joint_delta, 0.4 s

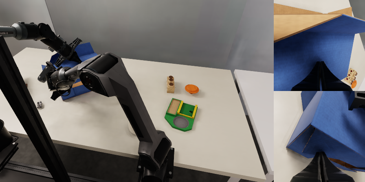R joints 71 117 -79 -65 36 48, 284 140 106, 70 31 -64, 70 -44 56, 0. L joints -8 99 -72 -22 38 -51, 408 135 158, 46 -36 -81, 61 -54 58, 0. Camera -316 -294 630, 75 15 -64, 20 -98 1

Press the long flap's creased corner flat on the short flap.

R507523472524495473500 L493508505503507494500
